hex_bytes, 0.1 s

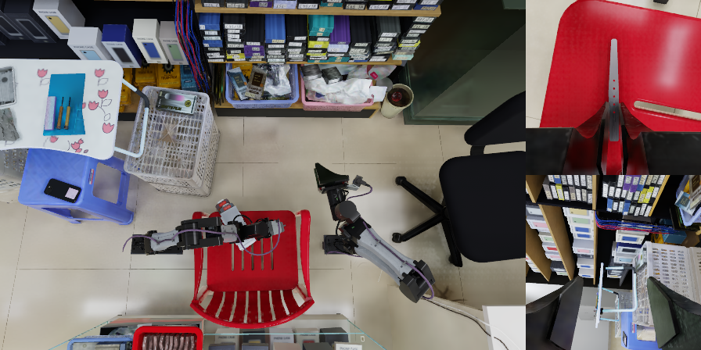R 229 1069 282, -19 0 98, 13 99 2, 69. L 68 1410 88, 73 66 17, 21 1 -98, 10. Camera 1738, 2 97 23, 100 -2 0

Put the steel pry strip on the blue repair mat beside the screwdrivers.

80080080080080080032E85C6FC74F8437BA7BEF37
